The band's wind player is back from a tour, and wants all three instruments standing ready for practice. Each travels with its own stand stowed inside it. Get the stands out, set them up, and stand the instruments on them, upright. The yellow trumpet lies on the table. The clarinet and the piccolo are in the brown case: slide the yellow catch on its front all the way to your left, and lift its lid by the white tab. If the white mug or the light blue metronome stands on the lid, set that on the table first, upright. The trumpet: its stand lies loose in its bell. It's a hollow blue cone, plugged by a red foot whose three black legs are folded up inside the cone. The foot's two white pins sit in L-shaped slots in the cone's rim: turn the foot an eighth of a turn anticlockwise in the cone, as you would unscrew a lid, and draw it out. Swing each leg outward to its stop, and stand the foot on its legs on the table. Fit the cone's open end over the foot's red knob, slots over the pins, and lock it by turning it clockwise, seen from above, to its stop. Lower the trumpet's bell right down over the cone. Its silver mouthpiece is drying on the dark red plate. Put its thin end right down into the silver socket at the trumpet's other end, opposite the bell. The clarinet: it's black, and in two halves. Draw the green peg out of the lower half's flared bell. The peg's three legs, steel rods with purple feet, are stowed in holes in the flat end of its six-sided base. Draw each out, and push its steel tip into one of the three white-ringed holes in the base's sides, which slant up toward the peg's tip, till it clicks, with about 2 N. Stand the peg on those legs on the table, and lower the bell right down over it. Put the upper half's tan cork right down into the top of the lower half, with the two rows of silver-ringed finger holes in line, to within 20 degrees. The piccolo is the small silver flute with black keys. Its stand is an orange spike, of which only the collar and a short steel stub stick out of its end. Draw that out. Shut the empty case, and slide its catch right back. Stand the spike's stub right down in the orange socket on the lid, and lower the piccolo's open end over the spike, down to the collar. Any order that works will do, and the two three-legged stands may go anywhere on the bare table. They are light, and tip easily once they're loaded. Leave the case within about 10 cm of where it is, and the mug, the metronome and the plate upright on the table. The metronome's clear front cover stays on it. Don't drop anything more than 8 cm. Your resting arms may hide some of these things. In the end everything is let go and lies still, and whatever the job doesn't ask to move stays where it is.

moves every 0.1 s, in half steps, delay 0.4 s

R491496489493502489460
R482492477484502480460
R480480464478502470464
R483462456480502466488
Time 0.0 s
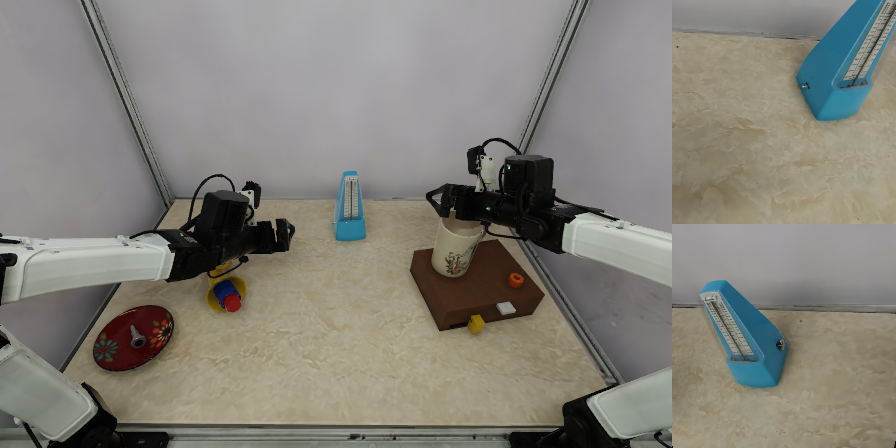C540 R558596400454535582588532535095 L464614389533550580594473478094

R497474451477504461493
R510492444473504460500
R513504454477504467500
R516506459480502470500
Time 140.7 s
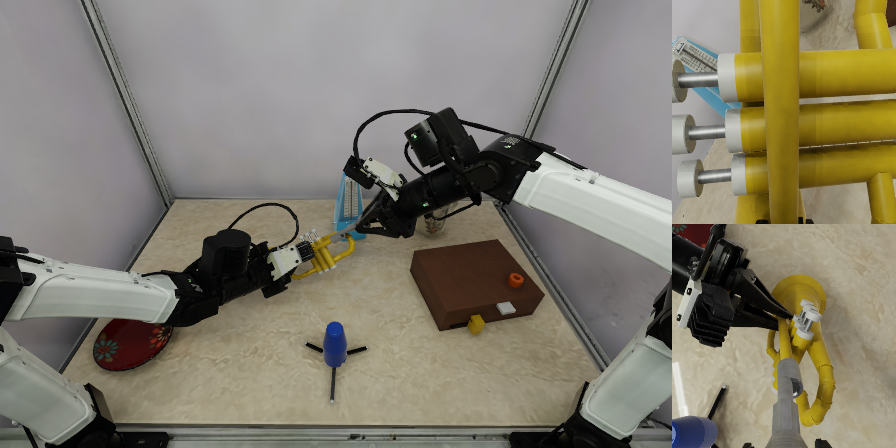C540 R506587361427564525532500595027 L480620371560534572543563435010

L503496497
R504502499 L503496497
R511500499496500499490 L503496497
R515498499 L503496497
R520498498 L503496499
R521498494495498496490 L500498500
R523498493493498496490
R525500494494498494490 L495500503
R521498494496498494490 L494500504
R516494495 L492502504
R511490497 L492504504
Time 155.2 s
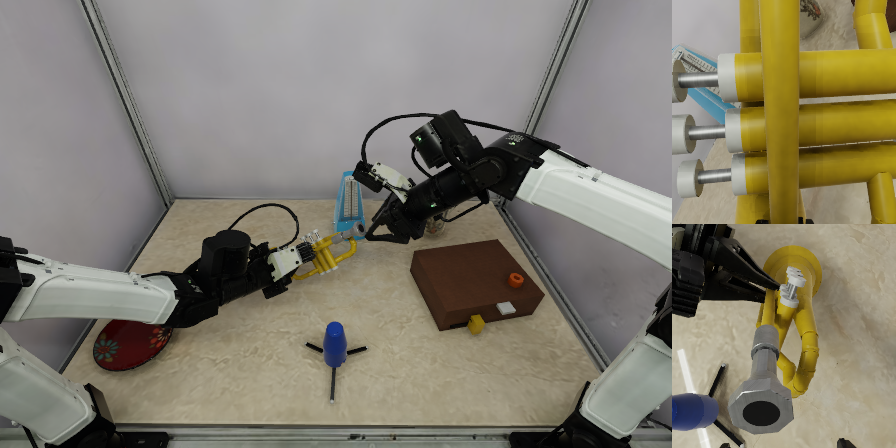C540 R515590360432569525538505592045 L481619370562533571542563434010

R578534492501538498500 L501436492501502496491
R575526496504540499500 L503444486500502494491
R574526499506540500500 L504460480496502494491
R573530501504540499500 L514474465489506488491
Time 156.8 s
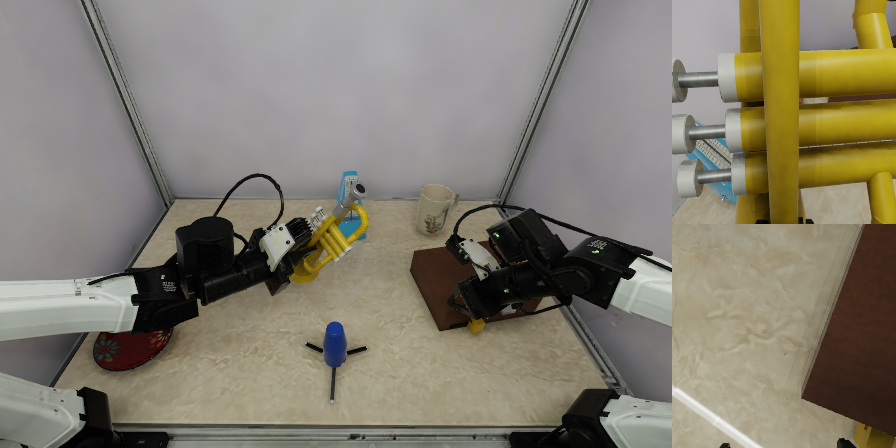C540 R558626349465582545586509550045 L489594353577518562551541425010

R557550500524540497500 L509484427476520465491
R546536507522534499500 L508492439478518470491
R534522511521528501500 L508498439478520472491
R524506516519522500500 L506502443478518476491
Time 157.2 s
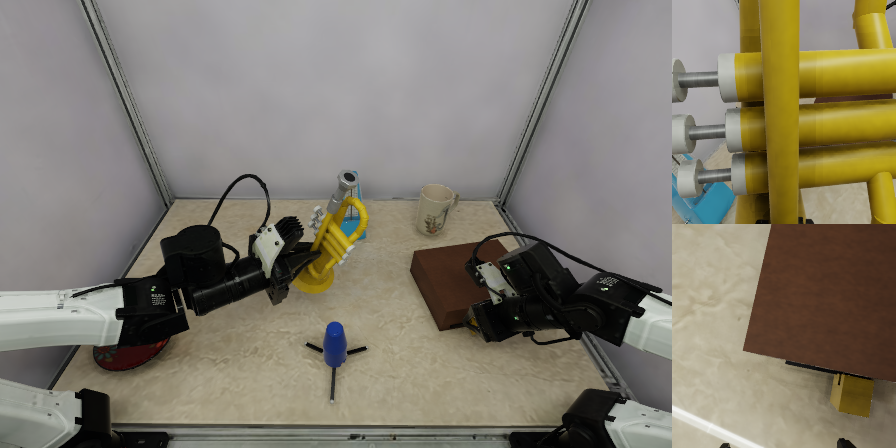C540 R567636345474583550593507537045 L491589345582510557552529420010

R521506513517518499500 L506506445478518478491
R515500511513514498500 L504510457484516484491
R511494512511510499500 L501518466485512487491
R509490511511506499500 L499528472489510490491
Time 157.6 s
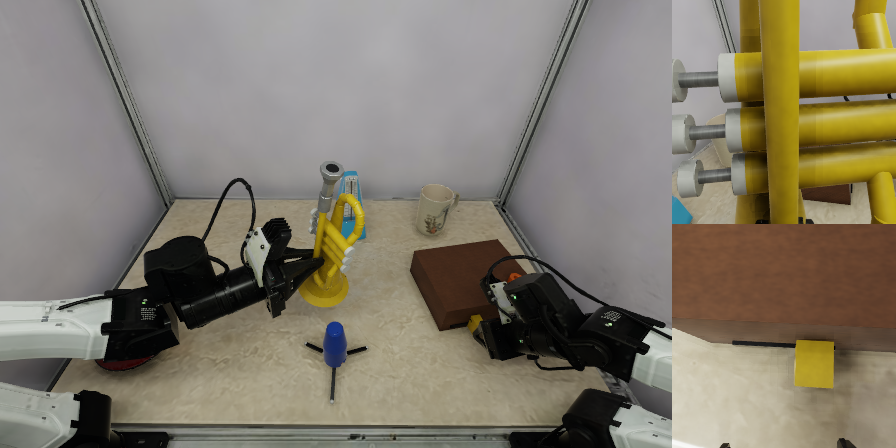C540 R574644344483579559597504523045 L492584335587501549548513413010

R507492511509504499500 L500536468488512492491
R508492509507504498500 L499532477491510495491
R508494509507504498500 L499530485493506496491
R508494507505504497500 L499530491497504497491
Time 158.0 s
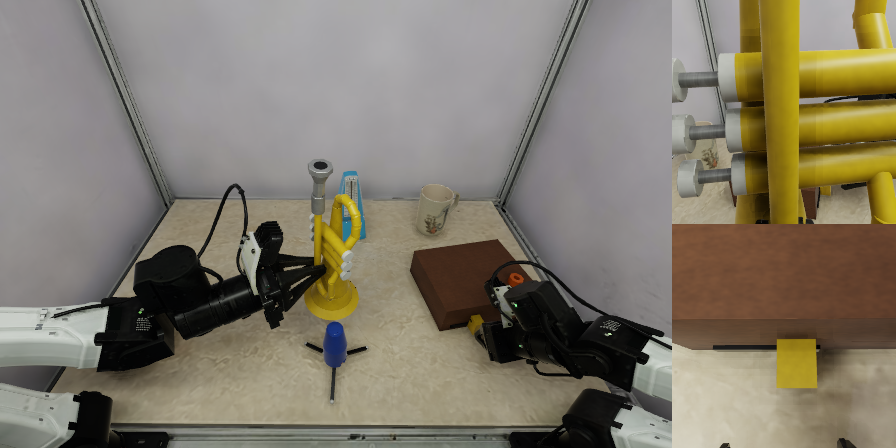C540 R576645345485577562598504520045 L493583330590497544544504410010

R505496504 L499538491
R503496503 L501546492
L501548492
L503546492497504503491
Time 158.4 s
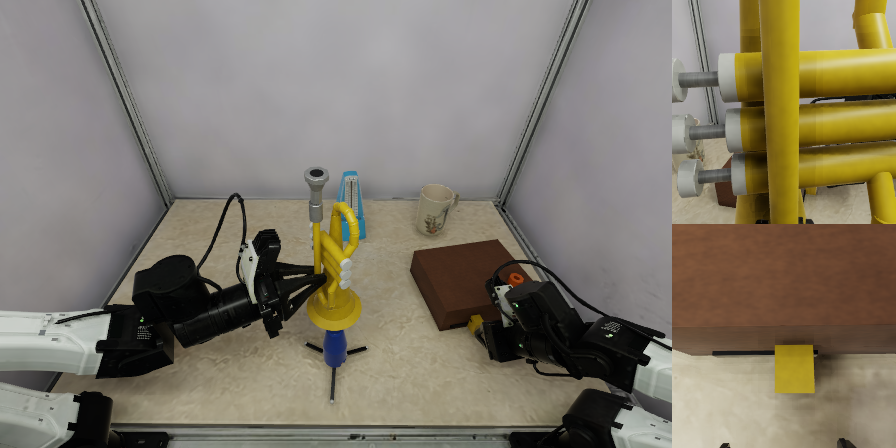C540 R576645345486576563598503519045 L493584328591496542542500409010

L502542494497504503491
L504538495496504505491
L504538495496504505491
L504540495496504505491
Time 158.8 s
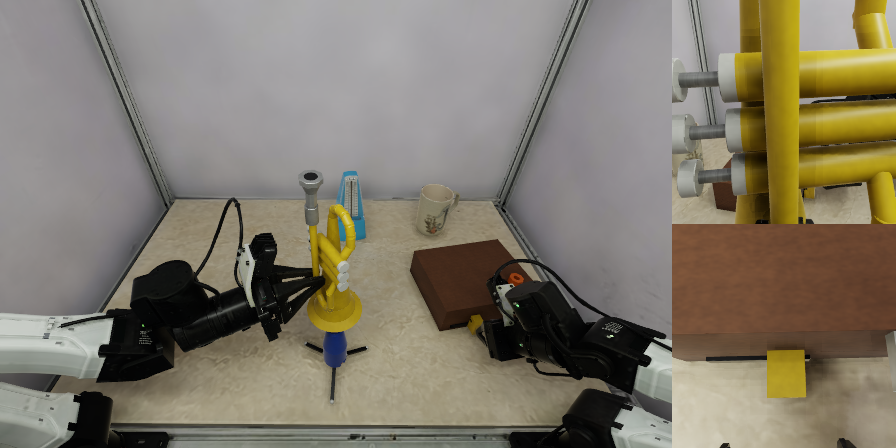C540 R577644346487575564598502518045 L492586328591494541541500409010

L504540495496504505491
L504536495496504505491
L501524496
L501506498
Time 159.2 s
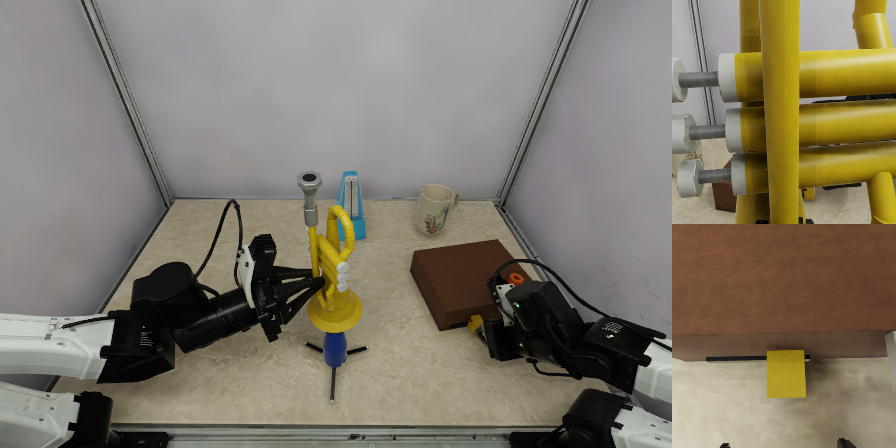C540 R577644346487575564598502518045 L492586328591494541541500409010

L498494499
L498494499
hold
hold
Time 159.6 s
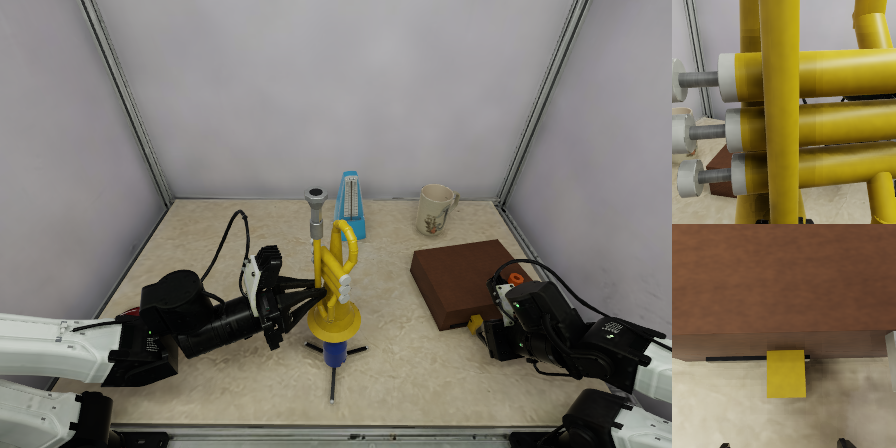C540 R577644346487575564598502518045 L493591327592498540540499408010

hold
hold
L499516502
L499532502
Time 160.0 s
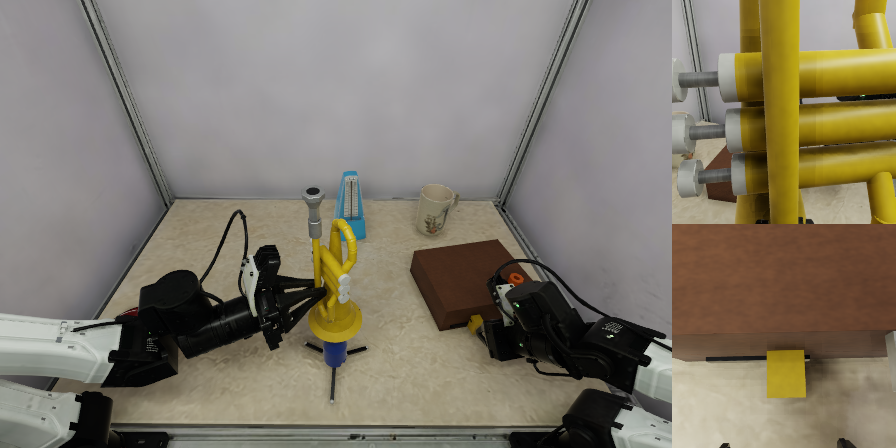C540 R577644346487575564598502518045 L493591327592496539539499408010

L499548502
L501558503
L501558503500498500491
L502552501
L502544501
L501542503504498493491
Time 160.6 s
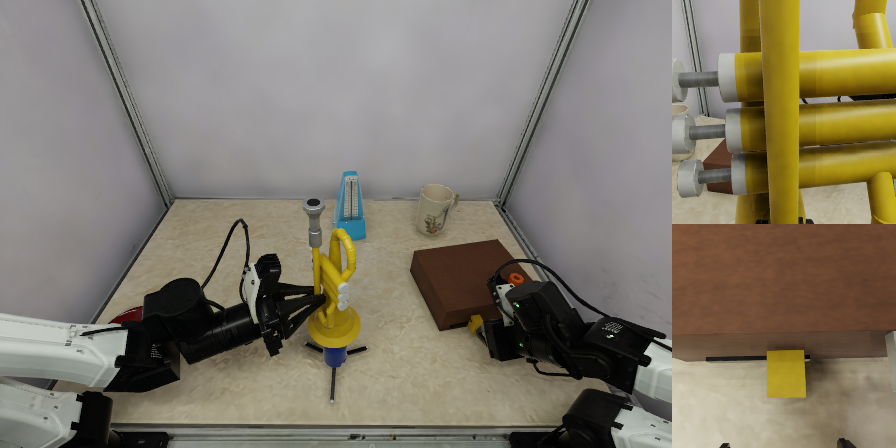C540 R577644346487575564598502518045 L493598327592499539539499408010

L501518503503498492491
L499506504505498491491
L497498508505498491491
L497508508503498492491
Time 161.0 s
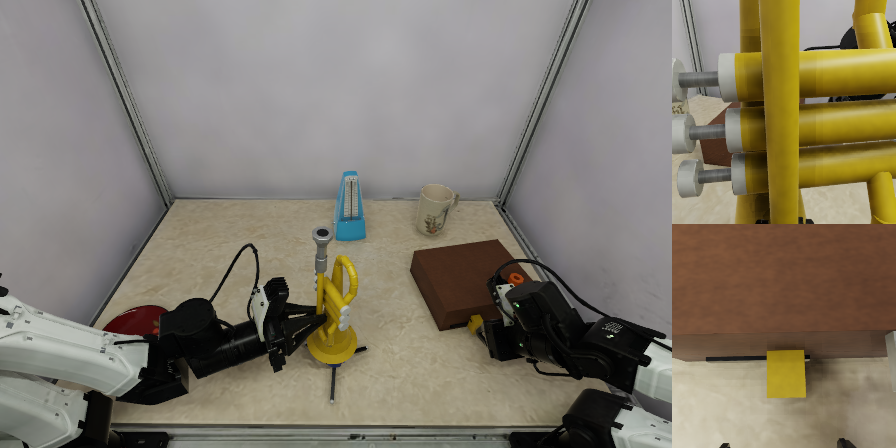C540 R577644346487575564598502518045 L493609327592502539539499408010

L500522506
L499516504
L499512504
L499508504
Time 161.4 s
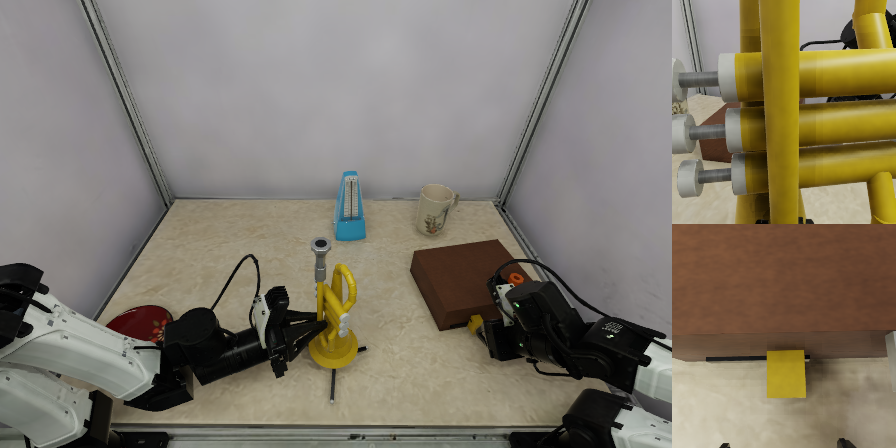C540 R577644346487575564598502518045 L493613327592500539539499408010

L499510504
L499516504
L499514504
L499514504
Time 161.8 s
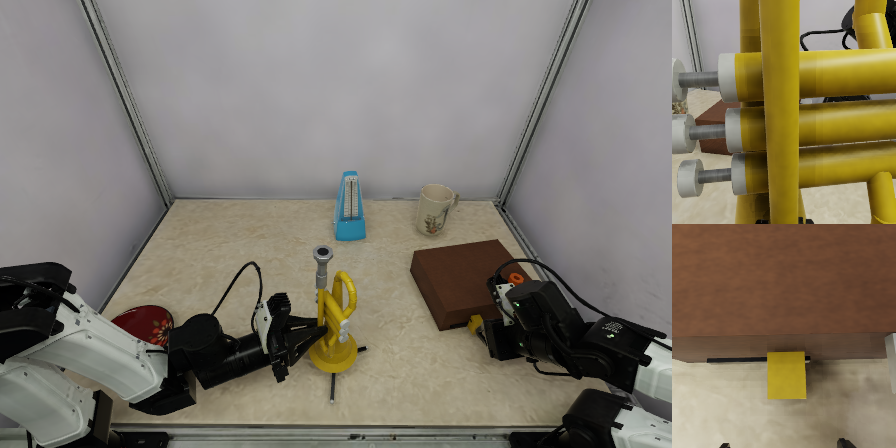C540 R576644346487575565598502518045 L493616327592500539539499408010

L499510504
L499510504
L499510504
L499508504
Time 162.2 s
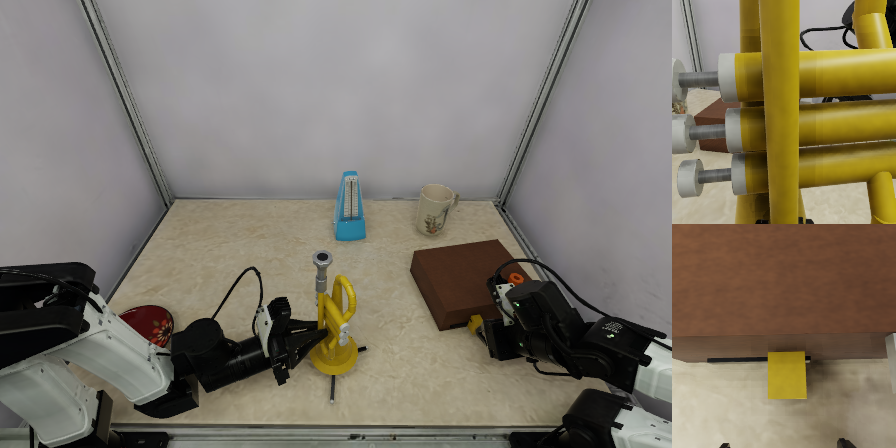C540 R576644346487575564598502518046 L493618327592499539539499408010

L499510504
L499510504
L499508504
L499508504
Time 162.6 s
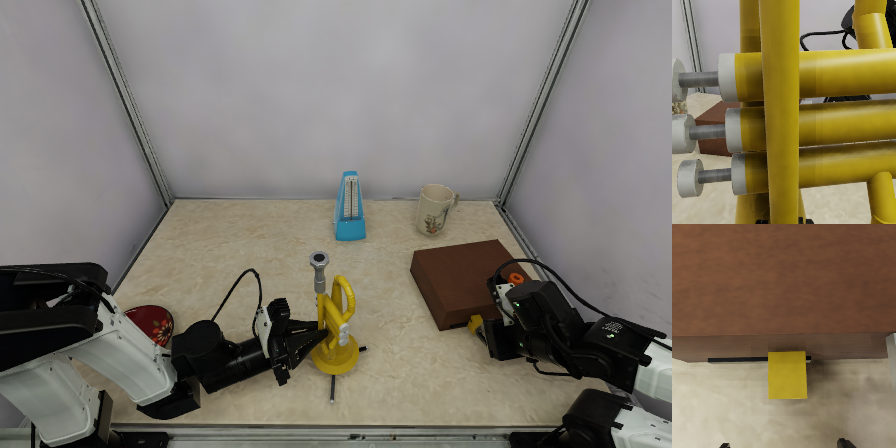C540 R576644346487575564598502518046 L493618327592498539539499408010

L499508504
L499508504
L499508504
L499508502
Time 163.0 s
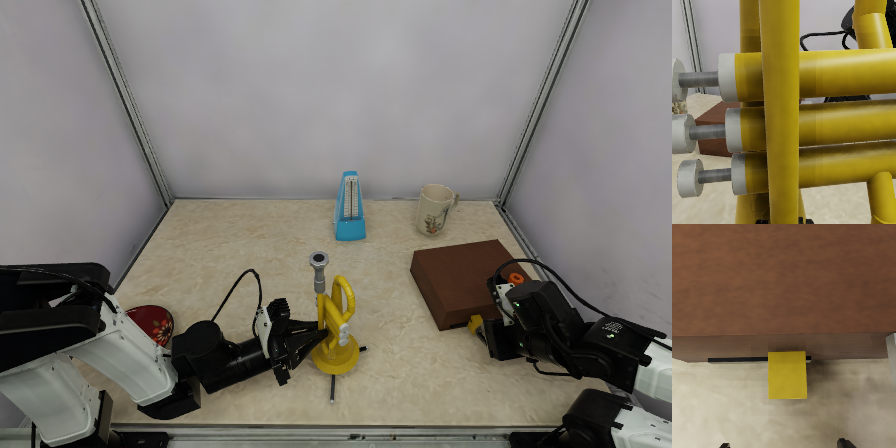C540 R576644346487575564598502518046 L493618327592497539539499408010

L499508502
L500508500
L500508500
L500508500
L500508500
L500508500
L500508500
L500508500
L500506500
L500506500
L500506500
L500506500
L500506500
L500506500
R500516513 L500506500499500504518
R499530527 L500506500499500504518
R493538534 L500506500501500504516
R491544533
R487542527 L476486490501490498500
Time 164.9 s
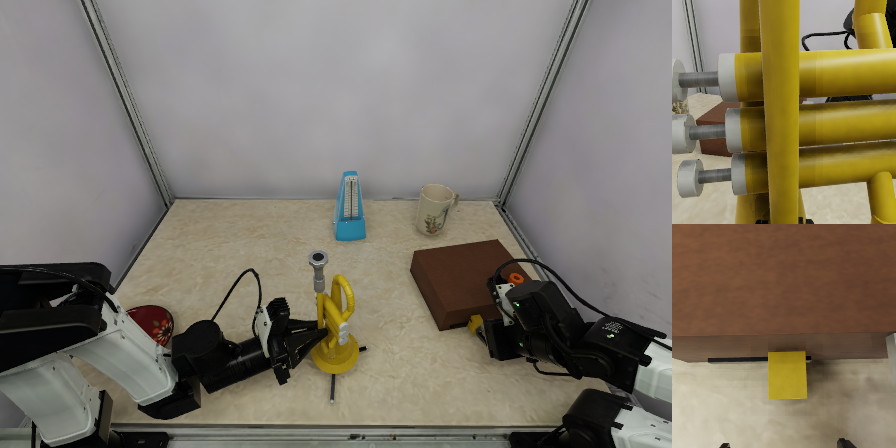C540 R576644346486575564598503518046 L493619327592497540540499408010

R487536527506496502500 L454480480500480500500
R491522522508498503500 L433474473500472500500
R494516511506498502500 L429470472500468500500
R485510499506496502500 L425480485499462504500
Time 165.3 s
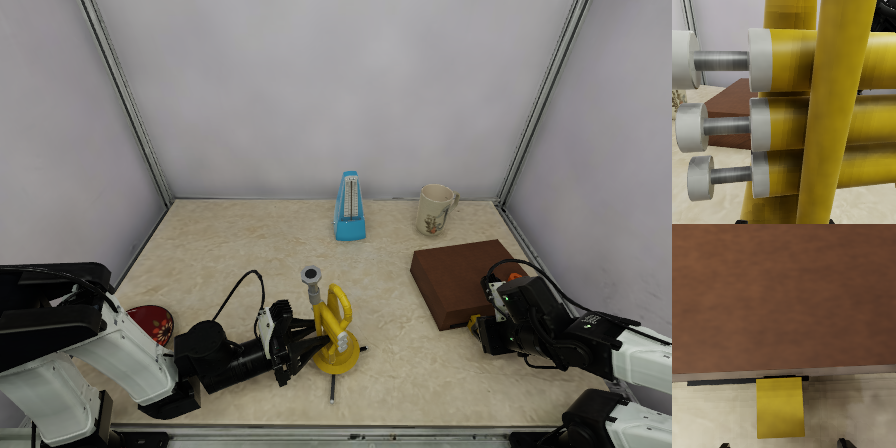C540 R576650350488578562599502516046 L493621327592501540540499408026

R475512492 L422496493497458509500
R466514487 L429510525497460514540
R465514486 L434522552498462518540
R470510490 L448532582499468521534
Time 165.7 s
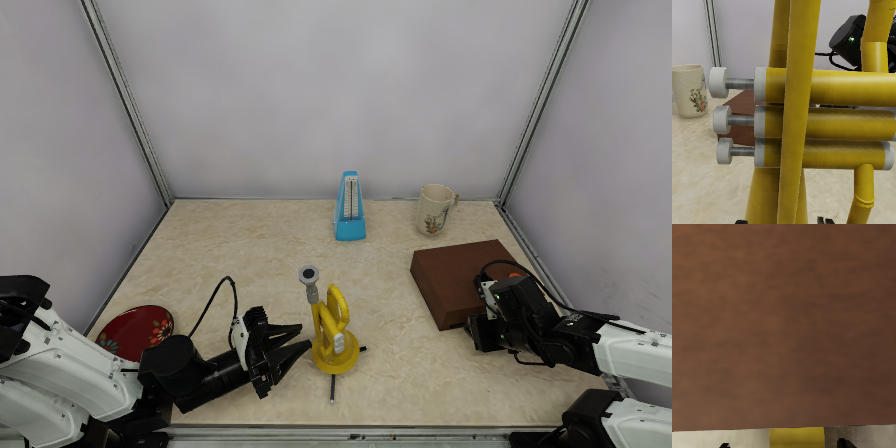C540 R574651354487576564599503516046 L483615321587498549549497413026

R472504495502506501500 L460534590501478522509
R475496500503506503500 L472530585502488520505
R474496502505506504500 L492518575503506518500
R476494503505504504500 L511504569501520515500
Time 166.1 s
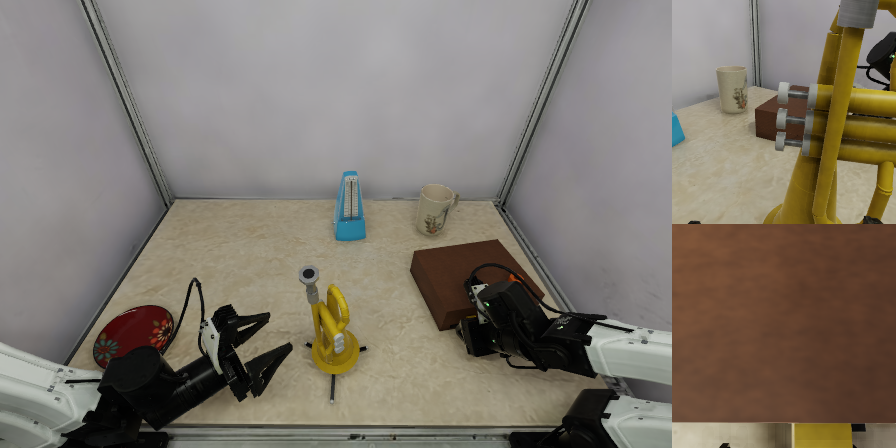C540 R569653351486576563598502520046 L474612324578499562562497422067

R476494503505504504500 L524492567502528513500
R482494503505502504500 L547466562501540509500
R488494504505502504500 L561454556501550509500
R491494503 L563456544499552508500
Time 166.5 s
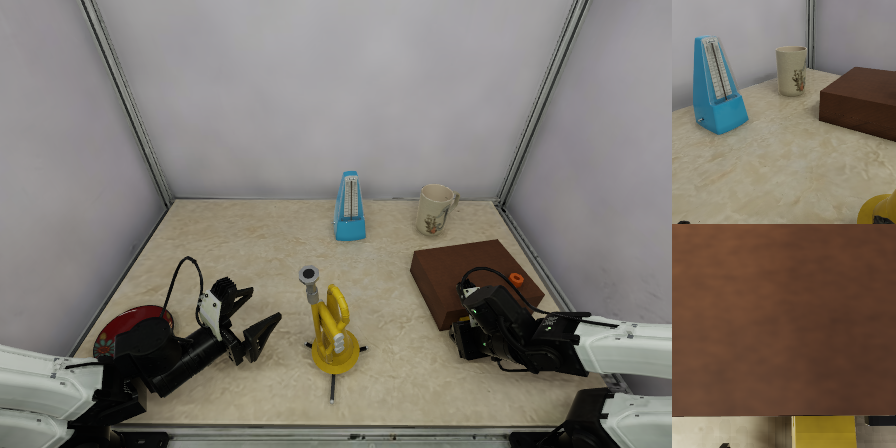C540 R565653350487577563598501519046 L466617341568507573573502432073

R491494503 L565460540499556508500
R491494503 L565468539497560509500
R491494503 L556474529497552508500
R500488500 L556470534498550506500
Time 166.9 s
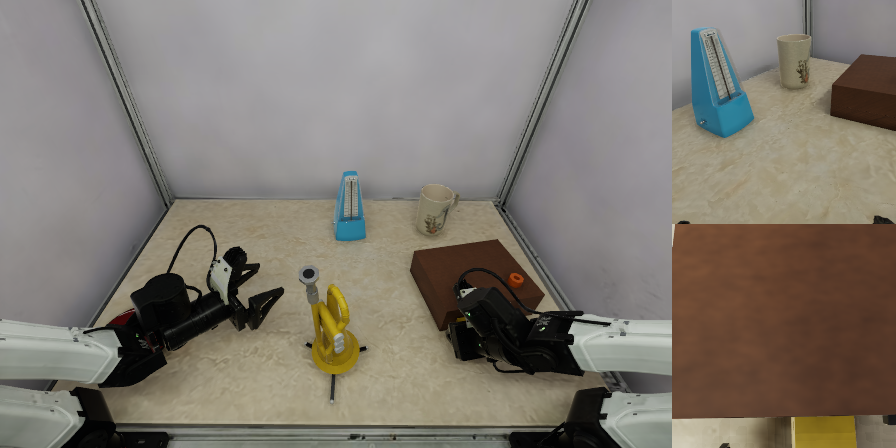C540 R564653350488577563598501518046 L467615355574512567567503426073

R511482497503500503500 L556468534498552506500
R515480494 L549470535501546504500
R521468482 L548468546501546504500
R526462466495498496500 L547472541499550502500
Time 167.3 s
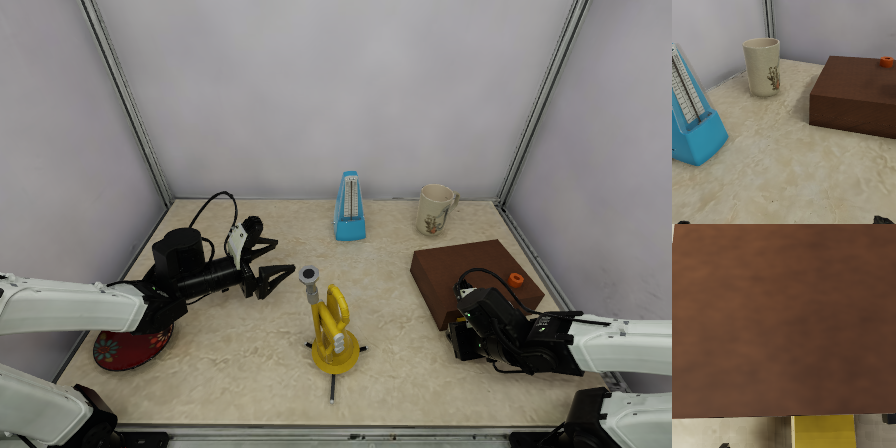C540 R564653350488576563599501517046 L474610365586517548548502413073

R528466461492498493500 L548474539499546502500
R544464477478500489508 L544474544500548500500
R565470494463502484508 L544474540499550497500
R564484498464502482505 L537476529499542497500
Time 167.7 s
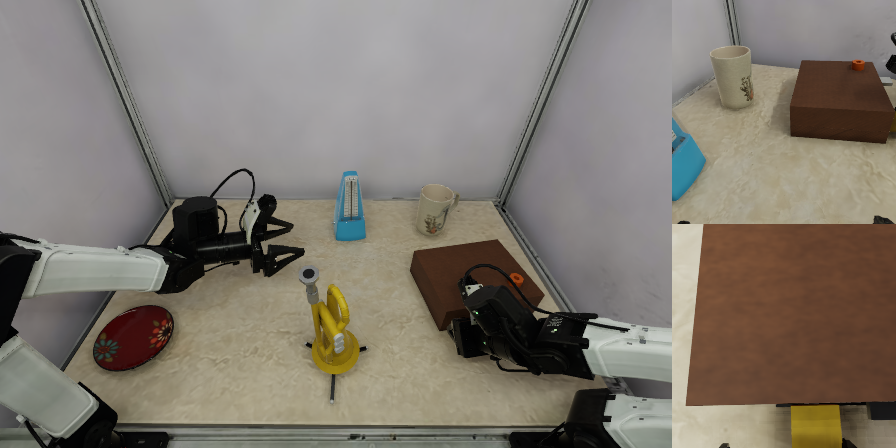C540 R564648350485573566598505517046 L479606373592519534534501406073

R568486499458496482500 L525482519499536497500
R560492491451486482500 L518488504497532497500
R559492492451486484500 L517486506499528497500
R561494489460486489500 L511490504501520498500
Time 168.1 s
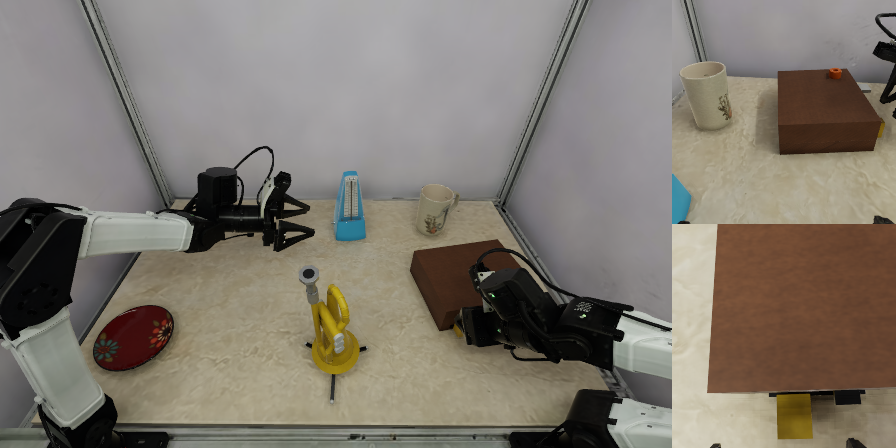C540 R570636353488576564599507511053 L486601386597519514514501401073

R551506473467482491500 L508496496501514498500
R547514465471482492500 L505496491501512498500
R543512472475486494500 L506494494503510497500
R533508477480488496500 L506496496503508499500
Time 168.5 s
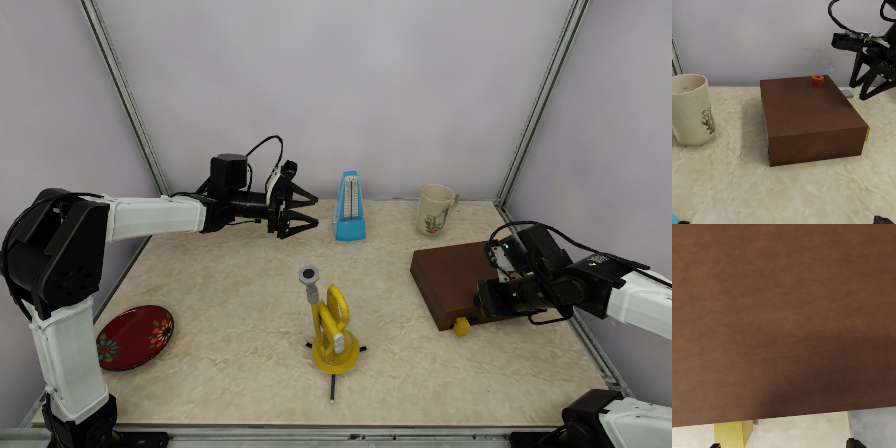C540 R579632357493585552600503509053 L488600388598518503504499400073

R522508478484490499500 L505494497505508497500
R518510477485490499500 L504496499503506499500
R518510477487492500500 L504496499
R520508479490494499500
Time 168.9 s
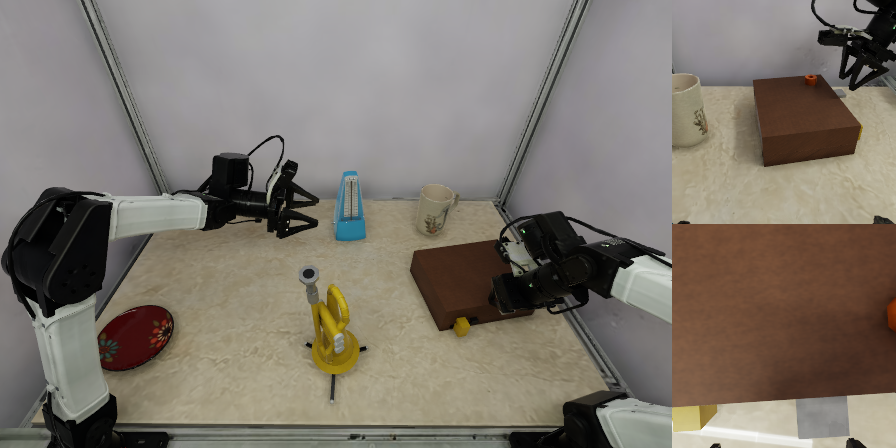C540 R585632356493589544599501513053 L488600387598518501502498400073

R522508480490494499500
R521508482490494499500
R517508480491494501500
R509506480491494501500
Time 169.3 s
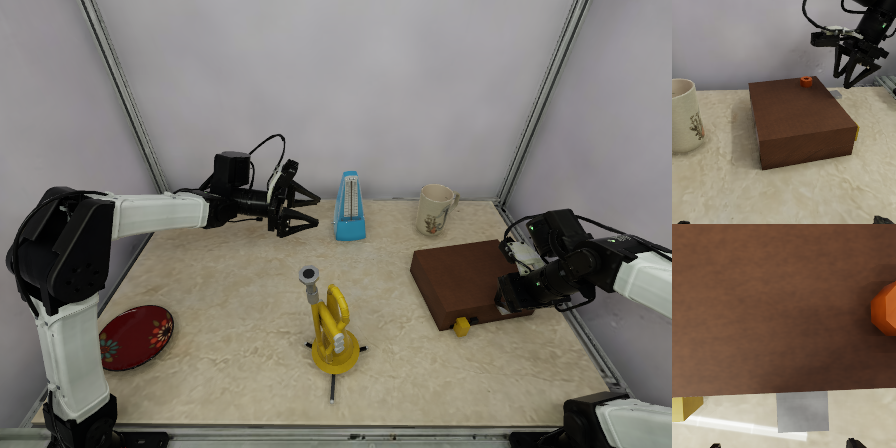C540 R588633356492590542599501515053 L489600387598518499499499400073

R503506480491494501500
R501506479491496501500
R503506480491496501500
R503506480491498501500
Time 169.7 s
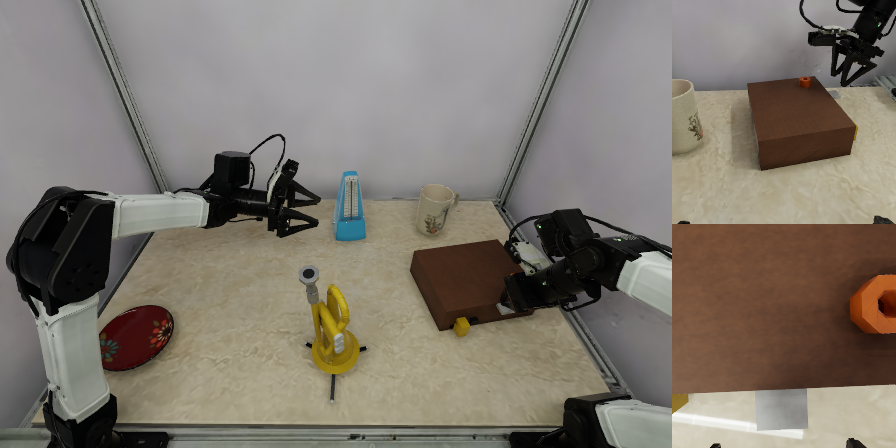C540 R590633356493591542599501515053 L489600387598518499499499400073

R501506484493498502500
R502502488
R500500494
hold
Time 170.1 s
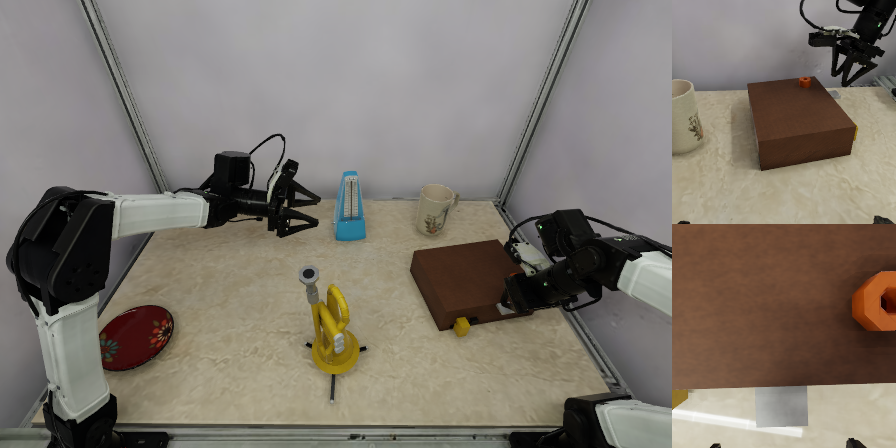C540 R590633355492591540599501516053 L489600387598518499499499400073

hold
hold
hold
R497516508
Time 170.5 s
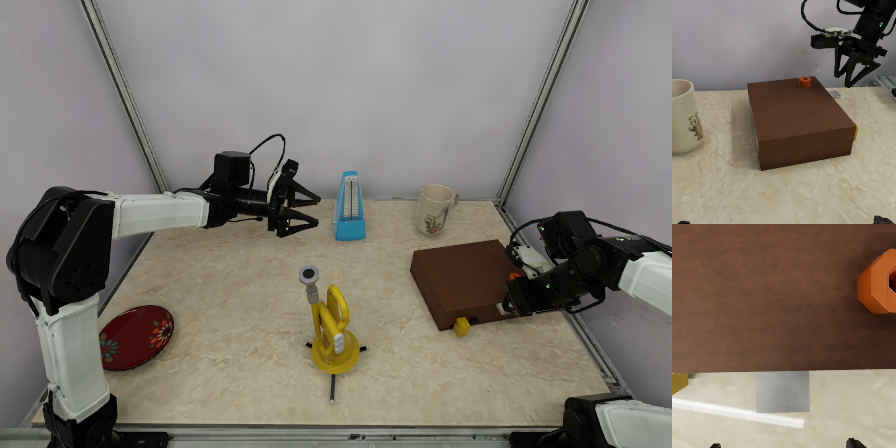C540 R591634353491592538599502517053 L489600387598518499499499400073

R496528513501500498500
R495534515
R495544515
R496548511
R496544511
R499538510
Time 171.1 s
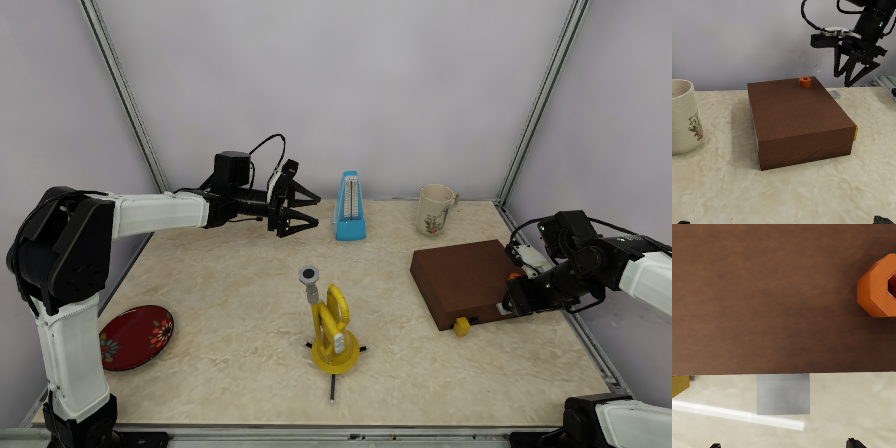C540 R590634354491592539599502517053 L489600387598518499499499400073

R499536510
R499536508
R500538506
R499536504
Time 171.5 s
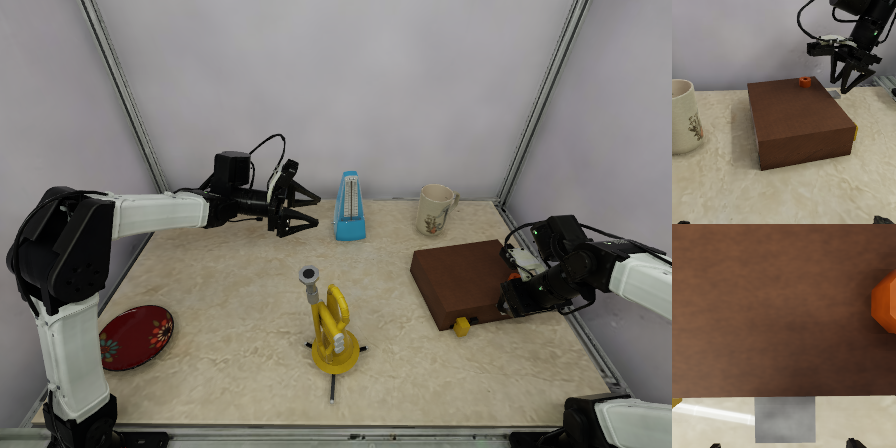C540 R590638356491592539598502518053 L489600387598518499499499400073

R499530502
R500524500
R501522498
R501522496
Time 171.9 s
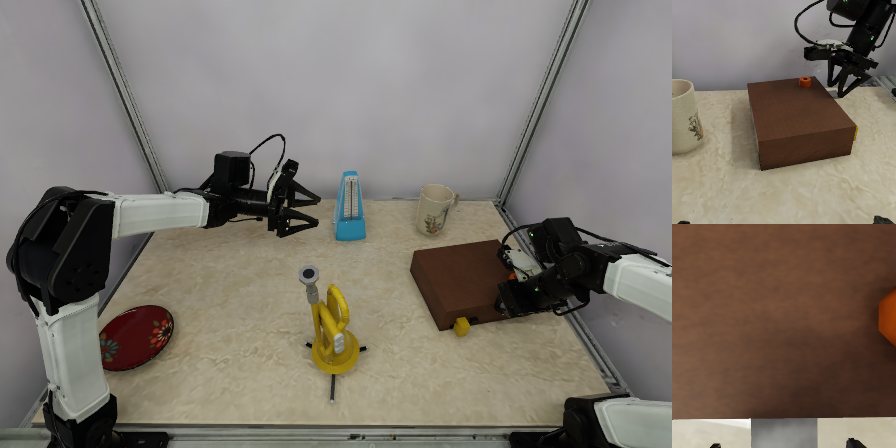C540 R590640357491592539598502518053 L489600387598518499499499400073

R501520496
R501512498
R502504501
hold
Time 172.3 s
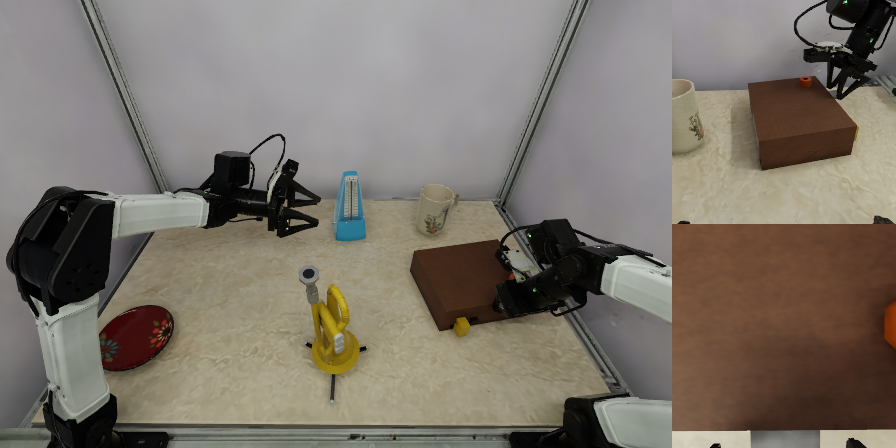C540 R589642357491592539598502518053 L489600387598518499499499400073

hold
hold
hold
hold
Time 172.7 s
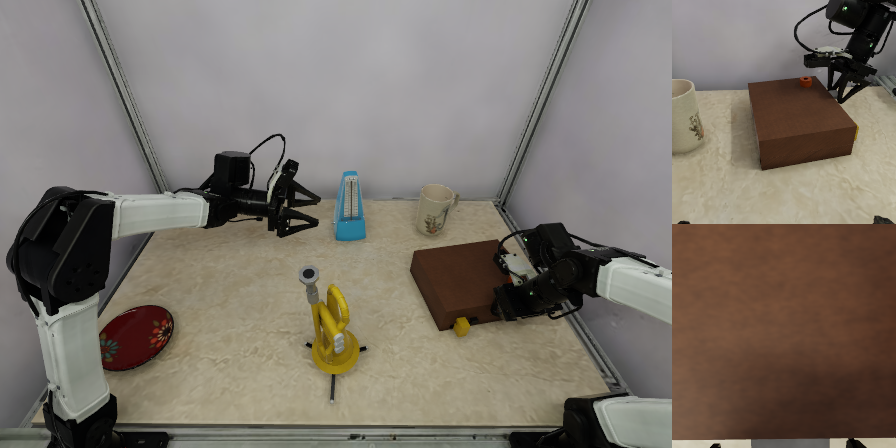C540 R589643357491592538599502517053 L489600387598518499499499400073

R501500498500500500495
R501500498500500500495
R501500498500500500495
R500498500500500500495
R500498500500500500495
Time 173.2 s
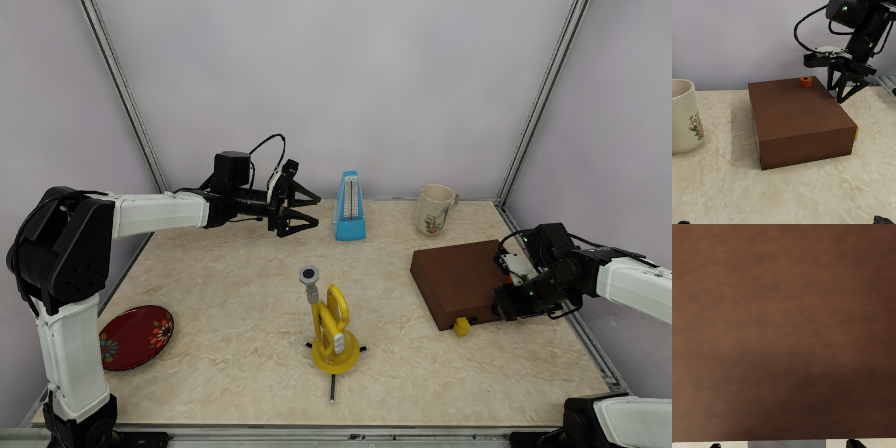C540 R589643357492592538599502517052 L489600387598518499499499400073

R500498500500500500495
R500498500500500500495
R500498500500500500495
R500498500500500500495
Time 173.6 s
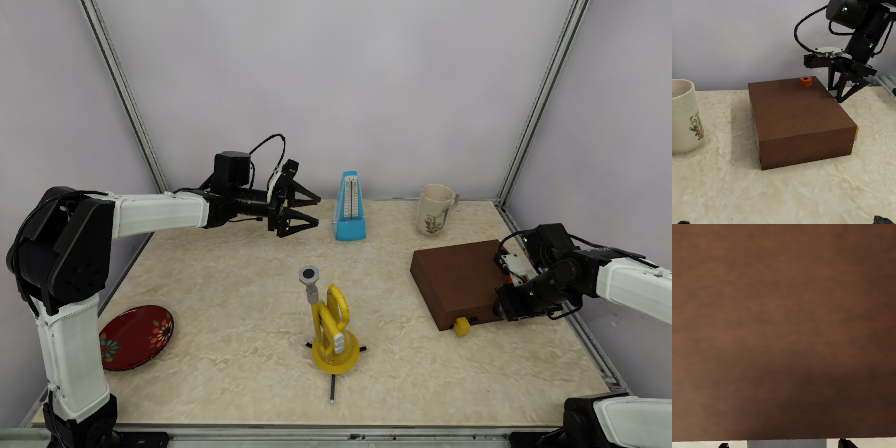C540 R589644357492592538599502517045 L489600387598518499499499400073

R500498500500500500495
R500498500500500500495
R500498500500500500495
R500498500500500500495
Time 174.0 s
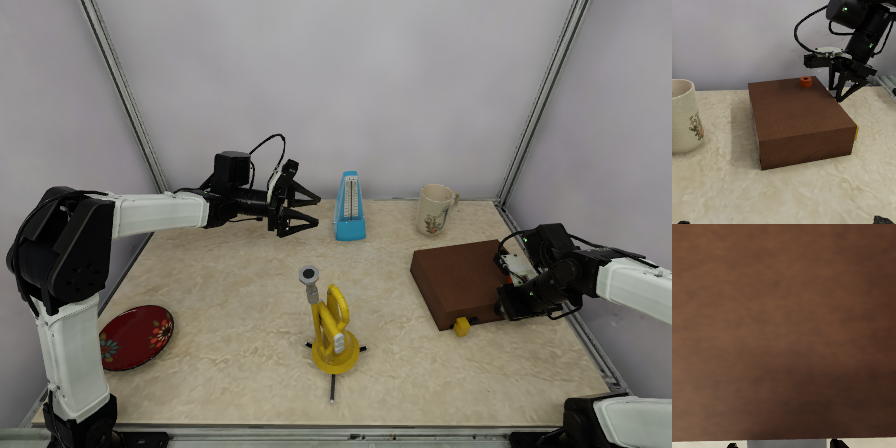C540 R589644357492592538599502517039 L489600387598518499499499400073

R500498500500500500495
R500498500500500500495
R500498500500500500495
R500500500500500500495
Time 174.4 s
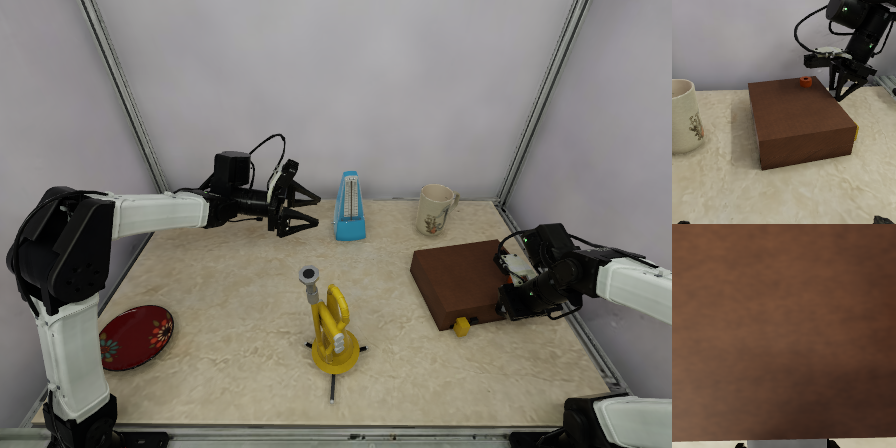C540 R589644357492592538599502517031 L489600387598518499499499400073

R500498500500500500495
R500498500500500500508
hold
hold
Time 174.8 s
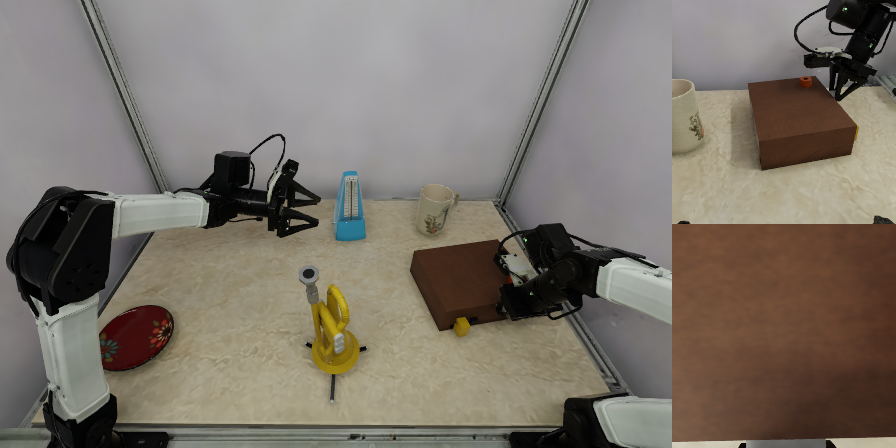C540 R590644357492592538599502516030 L489600387598518499499499400073

hold
R498476506502500501500
R498454512504500501500
R496422526508500501500
